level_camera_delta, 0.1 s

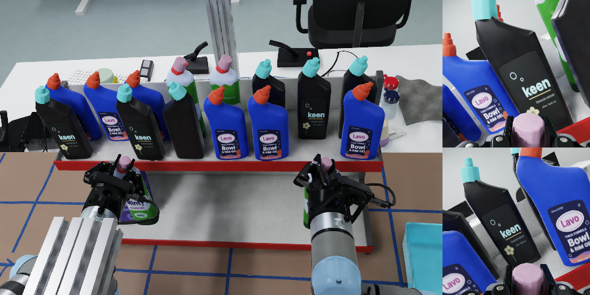R 128 746 592, 11 17 98, 87 46 -18, 30. L -324 747 642, 10 18 98, 87 45 -17, 30. Camera 1196, -10 74 66, 99 13 0

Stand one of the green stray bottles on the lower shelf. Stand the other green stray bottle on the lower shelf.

R507615495500500500470 L548611488500500500470
